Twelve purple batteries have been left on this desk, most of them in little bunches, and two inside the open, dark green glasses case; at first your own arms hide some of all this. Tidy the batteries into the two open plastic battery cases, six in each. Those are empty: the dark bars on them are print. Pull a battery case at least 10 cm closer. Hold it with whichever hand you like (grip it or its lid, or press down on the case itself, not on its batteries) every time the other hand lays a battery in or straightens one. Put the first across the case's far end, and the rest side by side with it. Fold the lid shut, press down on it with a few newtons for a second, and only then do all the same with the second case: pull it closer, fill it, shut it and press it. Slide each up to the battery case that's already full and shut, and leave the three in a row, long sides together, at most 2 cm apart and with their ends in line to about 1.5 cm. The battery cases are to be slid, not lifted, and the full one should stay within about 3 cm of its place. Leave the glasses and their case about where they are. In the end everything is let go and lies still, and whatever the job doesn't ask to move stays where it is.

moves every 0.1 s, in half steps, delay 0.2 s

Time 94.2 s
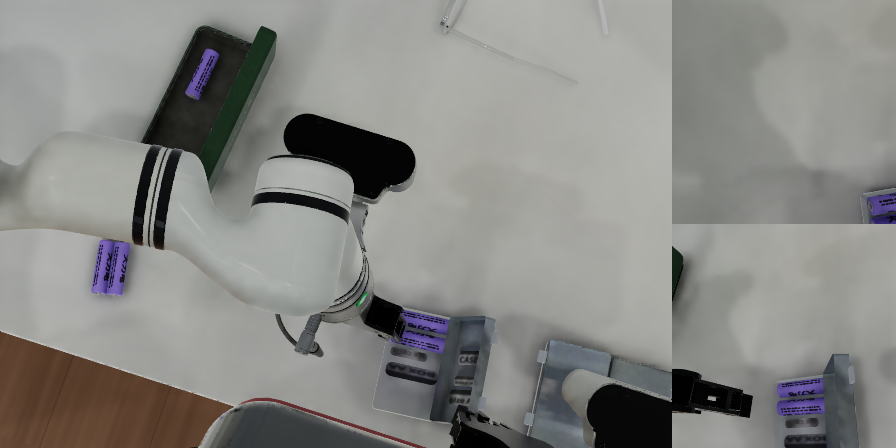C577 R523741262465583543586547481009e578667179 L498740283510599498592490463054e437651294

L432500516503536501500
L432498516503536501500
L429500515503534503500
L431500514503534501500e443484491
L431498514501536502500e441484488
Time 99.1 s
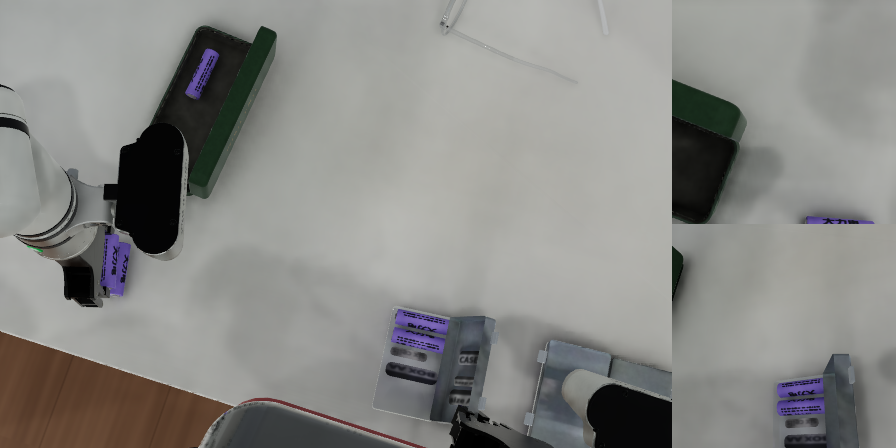C577 R523741262465583543586547481009e578667179 L444744296500600499500499400049e398635287

L567496485499466496490
L564496483499466496490
L561496482499466496490
L564496483499466496490
L564498483497466499490e545546496
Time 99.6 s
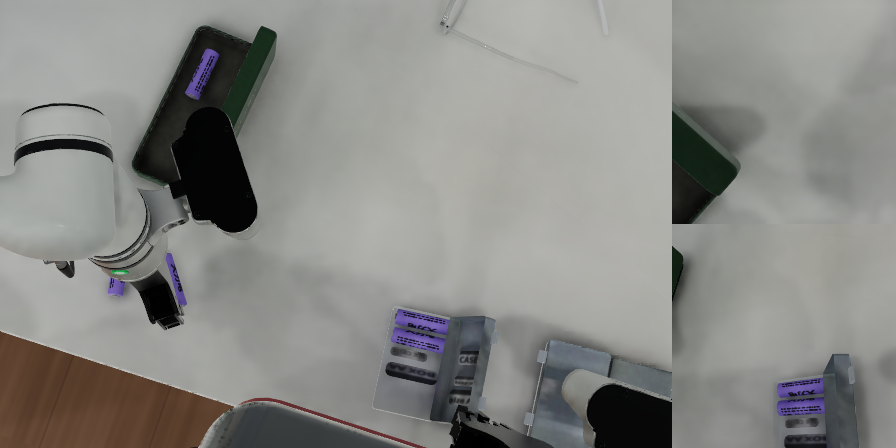C577 R523741262465583543586547481009e578667179 L459743291502600498535497406049e407644289

L564498483497466499490e548546493
L565498479497464497490
L563496481499464496490
L564496483499464498490
L564498483497466499490
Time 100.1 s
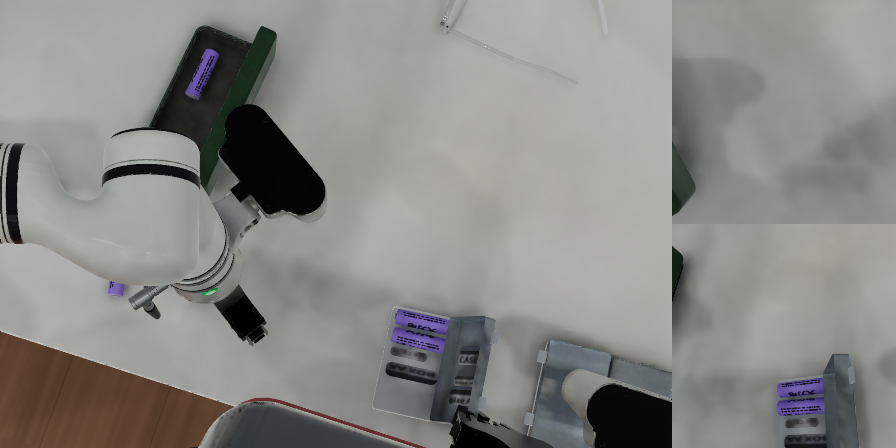C577 R523741262465583543586547481009e578667179 L474743286505600496564494424049e417653289

L564496483499466496490
L563496481499464496490
L563496481497464499490
L564496483497466499490e556528480
L563496481499466496490e556526478
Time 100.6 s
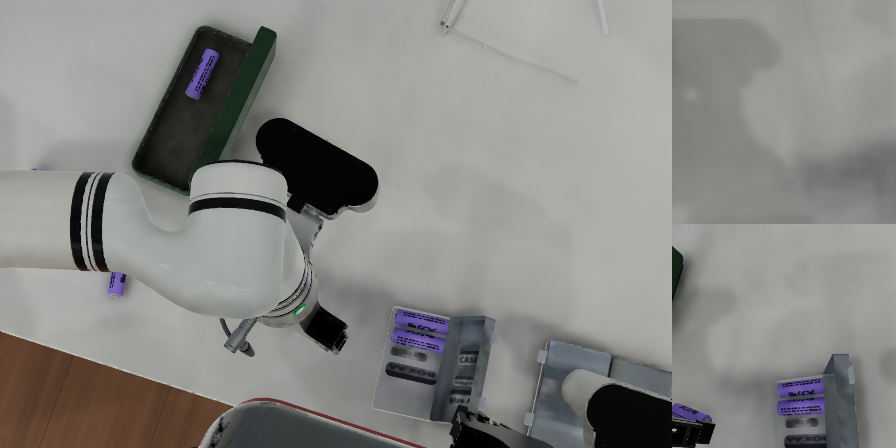C577 R523741262465583543586547481009e578667179 L490742282508600497587492451049e430660287

L559498481499466496490
L539498490499480498490
L533500491500494500490
L532504494e532488508
L535502491499498498490e532484513
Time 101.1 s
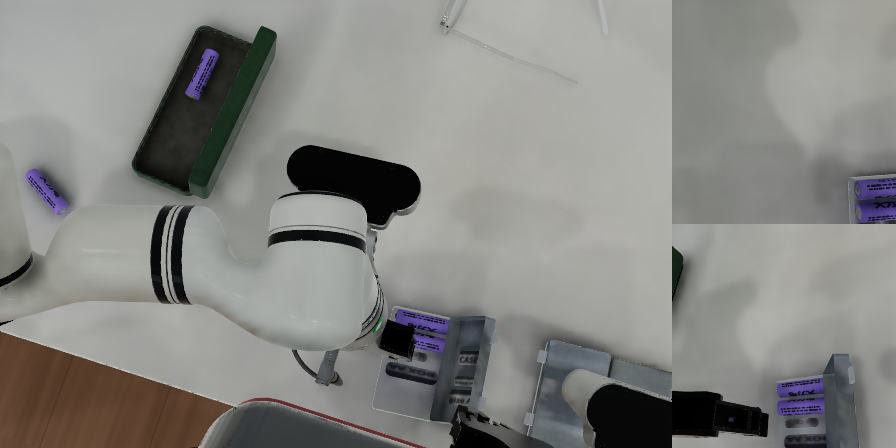C577 R523741262465583543586547481009e578667179 L502742278510599497596490474049e442665283

L528502495
L522502495
L519502494
L518502496e517482513
L516500497e518478517
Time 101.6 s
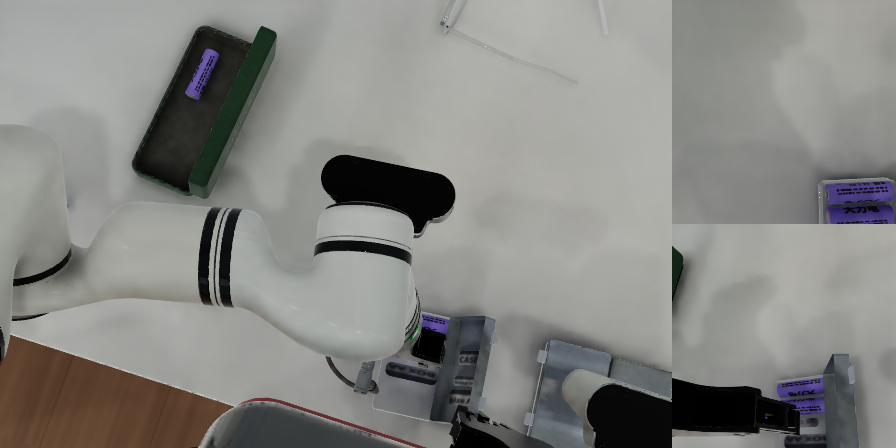C577 R523741262465583543586547481009e578667179 L508743276510599497596490476049e447663284

L513500500
L511502501502498499490
L510500499
L508500499e511486509
L504500501e508486510
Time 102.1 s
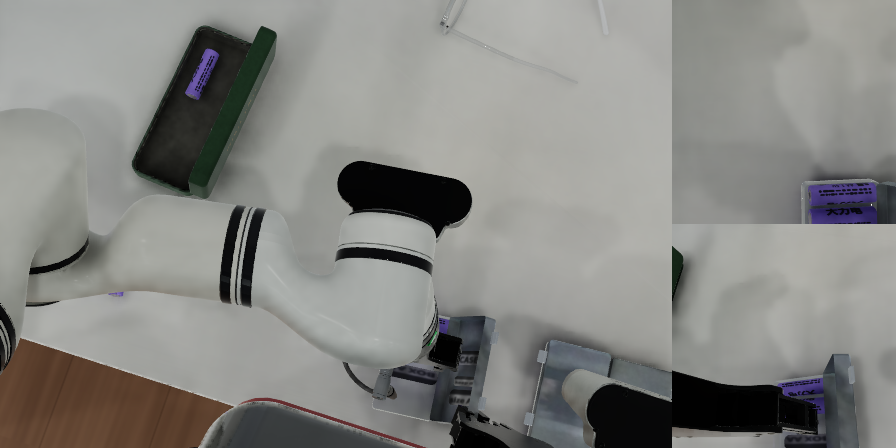C577 R523741262465583543586547481009e578667179 L512743275510599497597489477049e451660285

hold
hold
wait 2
L502516499
L506532498
L504532492
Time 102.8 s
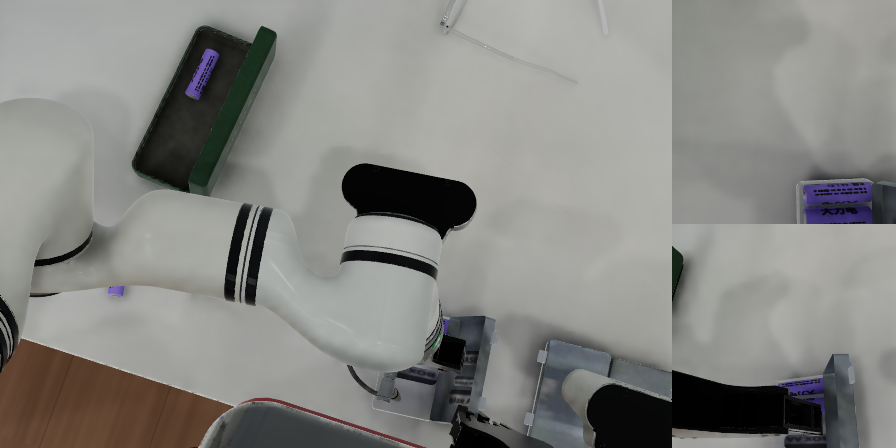C577 R523741262465583543586547481009e578667179 L513744276511599498597489477049e452659286

L504522492e511494503
L501510496498500501514e509488508
L501502502501500502505
hold
hold
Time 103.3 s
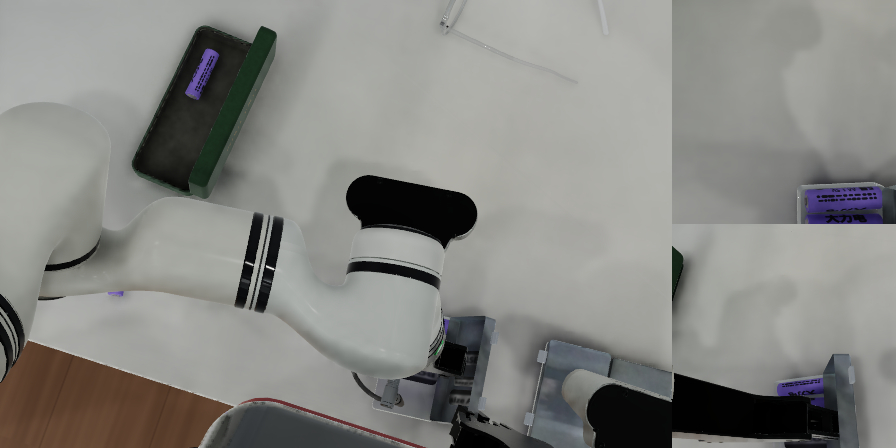C577 R523741262465583543586547481009e578667179 L513749275510599498597490477052e453659286

hold
hold
L492500501
L482498504
L471476509
L464456514
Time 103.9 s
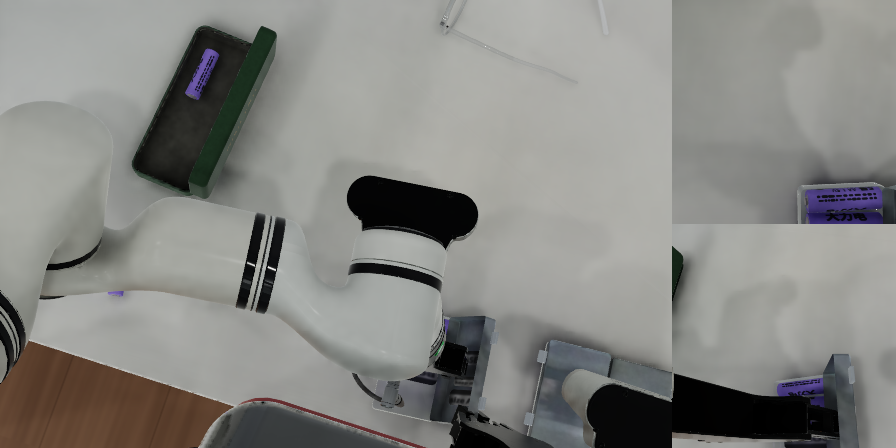C577 R523741262465583543586547481009e578667179 L513749275510599498597490477054e453658286

L455450531500504500500
L447452551500508500500e445460537
L450466558503520501500e452460533
L459476555505532503500
L466480551503536501505
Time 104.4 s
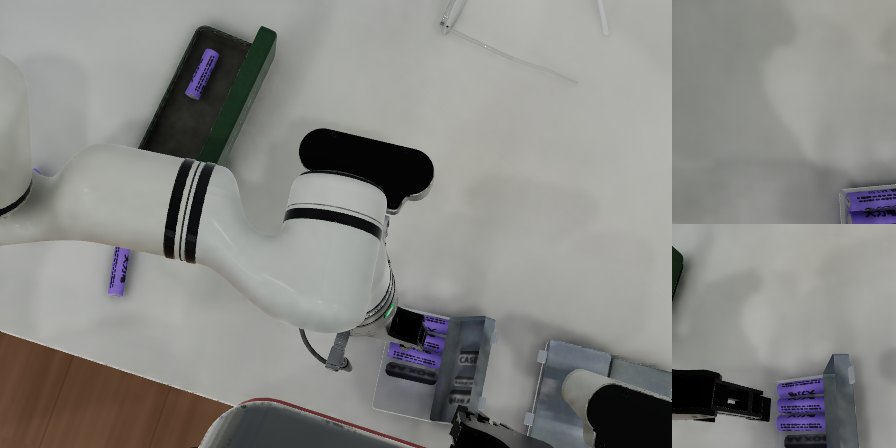C577 R523741262465583543586547481009e578667179 L504740280510599497596490473054e444653292

L467480553503536501505
L463482554505534503500
L464480552504534501500
L465480554504534501500
L465480554504534501500
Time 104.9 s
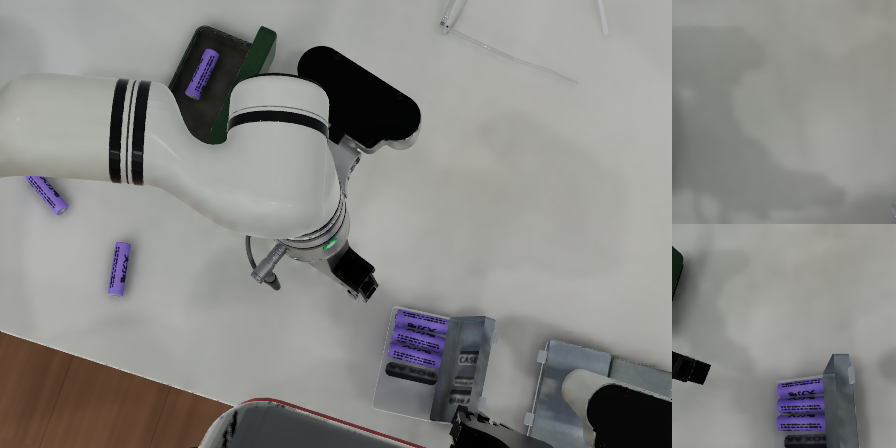C577 R523741262465583543586547481009e578667179 L493734294507600498579493439058e435644298

L464482552503534503500
L465484554505534503500
L465488554504534501500e475490500
L465494554503534501500e476494497
L460500551503534503500
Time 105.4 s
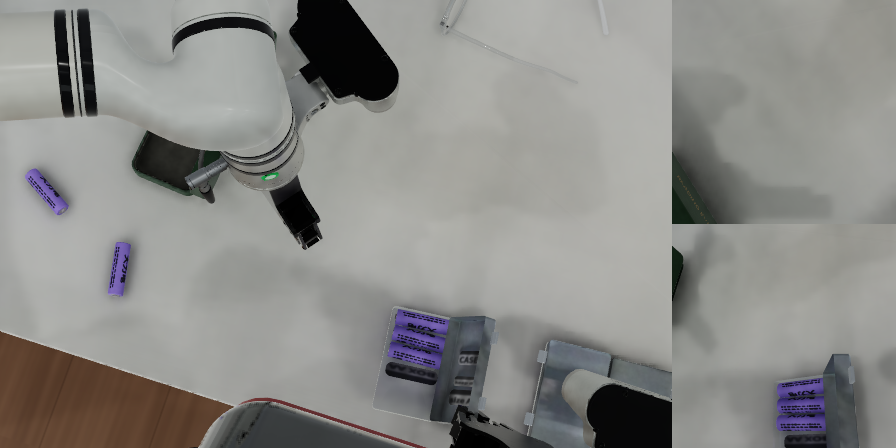C577 R523741262465583543586547481009e578667179 L484730308505600500552498415058e428637300

L462500552504534501500
L460500553504534501500
L460500553503534503500
L462500552503534501500
L462500552504534501500
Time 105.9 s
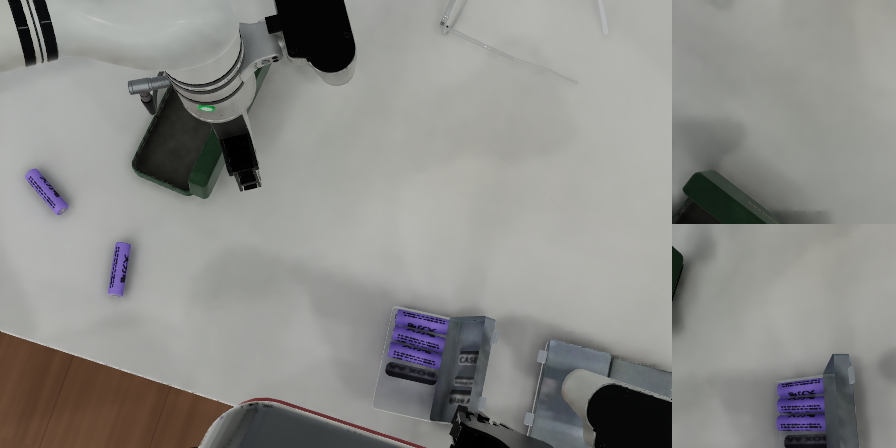C577 R523741262465583543586547481009e578667179 L475730320503600502523501403058e424635300

L462500552504532501500
L462502552503534501500
L478500530503518501500
L483498526503514501500
L481500531503524501500
